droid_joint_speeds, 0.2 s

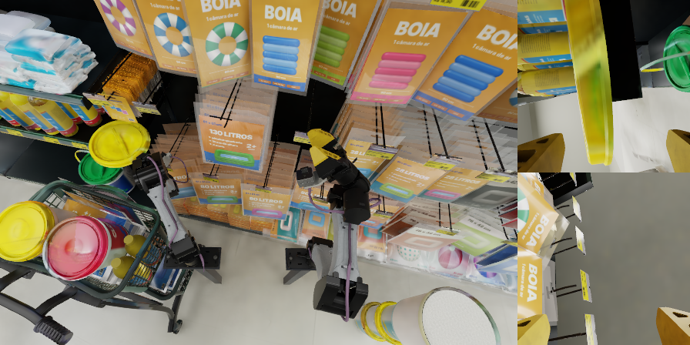R joints -12 49 45 81 -51 -79, 161 -132 1386, 30 74 61, -93 8 37, 65. L joints 26 141 51 79 -24 86, 425 515 851, 63 76 -17, -12 -12 -99, 65. Camera -172 2 1838, 49 -2 -87, 1 -100 2

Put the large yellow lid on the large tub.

[0.00, 0.00, 0.00, 0.00, 0.00, 0.00, 0.30, 0.12, 0.21, 0.50, -0.27, 0.12, 0.03, 0.35]
